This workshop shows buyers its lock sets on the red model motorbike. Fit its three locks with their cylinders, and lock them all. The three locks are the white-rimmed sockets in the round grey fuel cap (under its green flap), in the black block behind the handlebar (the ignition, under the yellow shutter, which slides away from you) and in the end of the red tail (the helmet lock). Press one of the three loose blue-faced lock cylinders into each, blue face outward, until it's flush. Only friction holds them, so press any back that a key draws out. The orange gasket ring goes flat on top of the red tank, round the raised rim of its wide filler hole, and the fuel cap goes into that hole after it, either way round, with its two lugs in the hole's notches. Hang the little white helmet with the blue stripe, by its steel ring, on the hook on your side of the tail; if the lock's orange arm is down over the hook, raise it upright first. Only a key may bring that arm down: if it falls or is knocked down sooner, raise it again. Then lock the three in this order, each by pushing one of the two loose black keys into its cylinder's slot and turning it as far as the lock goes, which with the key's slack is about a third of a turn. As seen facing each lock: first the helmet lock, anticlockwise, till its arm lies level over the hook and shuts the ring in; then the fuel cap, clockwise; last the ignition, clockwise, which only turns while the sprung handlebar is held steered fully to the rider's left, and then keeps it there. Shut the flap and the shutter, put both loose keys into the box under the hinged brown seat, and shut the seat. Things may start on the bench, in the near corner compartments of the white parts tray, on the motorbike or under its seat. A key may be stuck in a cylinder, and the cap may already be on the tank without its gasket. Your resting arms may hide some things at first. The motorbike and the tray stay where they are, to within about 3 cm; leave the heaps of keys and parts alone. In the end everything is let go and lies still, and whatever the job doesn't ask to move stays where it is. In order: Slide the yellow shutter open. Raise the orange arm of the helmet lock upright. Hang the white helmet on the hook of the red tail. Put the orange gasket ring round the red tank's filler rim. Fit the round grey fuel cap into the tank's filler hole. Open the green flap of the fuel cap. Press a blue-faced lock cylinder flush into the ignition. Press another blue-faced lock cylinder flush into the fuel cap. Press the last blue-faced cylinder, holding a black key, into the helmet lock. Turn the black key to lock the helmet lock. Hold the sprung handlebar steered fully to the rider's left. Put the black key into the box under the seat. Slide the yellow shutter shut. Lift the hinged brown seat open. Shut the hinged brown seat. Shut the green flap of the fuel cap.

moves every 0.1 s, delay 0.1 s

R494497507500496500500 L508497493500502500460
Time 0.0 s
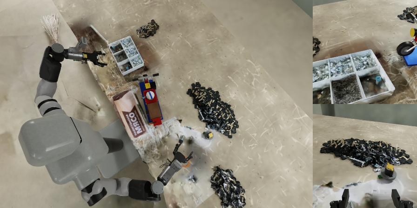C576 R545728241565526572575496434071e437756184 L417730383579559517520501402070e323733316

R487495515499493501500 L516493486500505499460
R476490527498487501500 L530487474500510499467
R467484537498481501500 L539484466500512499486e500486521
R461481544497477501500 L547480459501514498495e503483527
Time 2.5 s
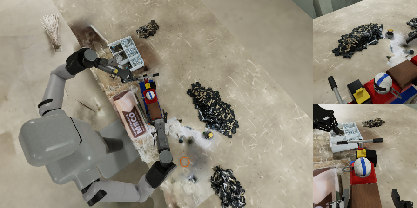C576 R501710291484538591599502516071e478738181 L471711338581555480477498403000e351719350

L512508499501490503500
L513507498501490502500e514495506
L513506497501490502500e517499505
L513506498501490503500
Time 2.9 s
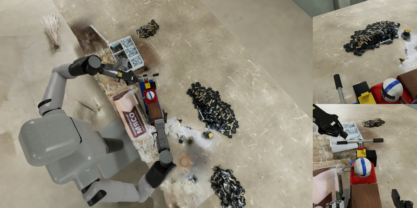C576 R500710291484538591599502516071e478738181 L476715338581558493493498400000e355717352

L514506496500491502500
L515506496500490502500e519491507
L514507497500489502500e518484510
L514507500501489503500
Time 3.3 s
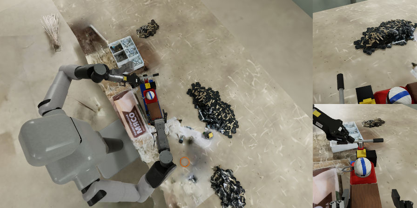C576 R500710291484538591599502516071e478738181 L482718337579561506509498400000e365717353

L516508499500489503500
L513511497500492502500
L509516496500495501500e508491504
L506517499e499488506
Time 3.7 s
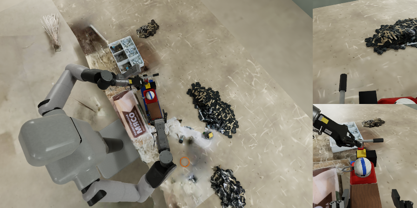C576 R500710291484538591599502516071e478738181 L487722337575564517523499403000e373716354

L504515502
L508508504
L513504504
L516501504
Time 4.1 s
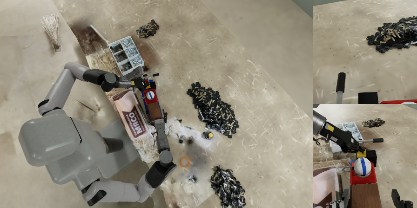C576 R500710291484538591599502516071e478738181 L491727338575564519525500403000e374713355

L517501504e513493502
L515501504e511491503
L514500504
L508500502
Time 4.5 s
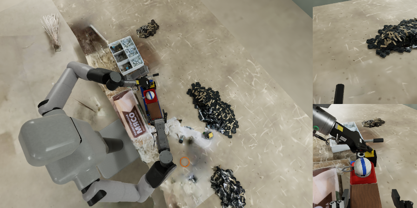C576 R500710291484538591599502516071e478738181 L496727339574564519525500403000e378712355

L503500501
L498493499
L495485498
L496478499
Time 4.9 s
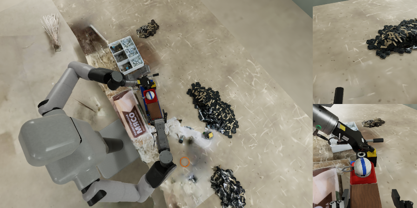C576 R500710291484538591599502516071e478738181 L497726339574565518525499403000e380711355

L498476501e501481507
L499485501e500484506
L500493503
hold
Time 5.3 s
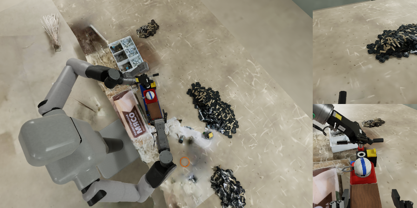C576 R500710291484538591599502516071e478738181 L496719339574564519525499403000e380706357

hold
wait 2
R499505489501500500500
R498510479502499500500
R498520464503499501500
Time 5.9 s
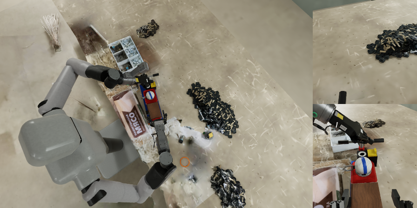C576 R500710289484536592598501517071e475738178 L496719339574564519525500403000e380706357

R498526453503498502500e466498447
R499530450502499502500e464492444
R500532451501499502500
R497529454502498502500
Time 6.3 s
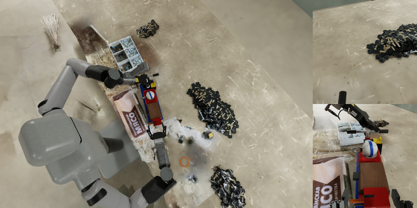C576 R499718271480530593598500521071e463738160 L496719339574564519525499403000e380706357

R499527456502499502500e467488466
R499525459502500503500e471484468
R499526460500500503500
R499520470500499502500
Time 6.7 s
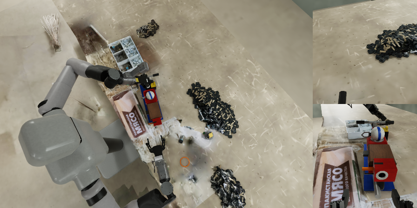C576 R498727254476526594597500524071e451734149 L496719339574564519525499403000e380706357

R500513479501500501500e489487484
R500507489e495487487
R500507495
R500502499
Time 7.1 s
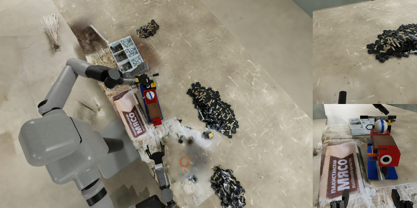C576 R497731247475524594597501525071e446731144 L496719339574564519525499403000e380706357

hold
hold
L503497490500501501524
L506493480499501502524
L508488462499503503518
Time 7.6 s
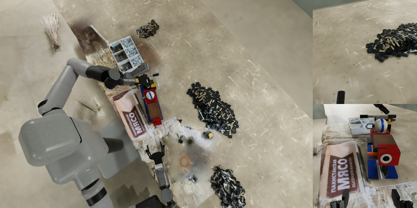C576 R497732247475524594597501525071e446731144 L496718337574565518525499403012e383705357

L508486452500504504500e534476498
L502489441500505503500e531466498
L496492439501505502500
L489500435501506502500
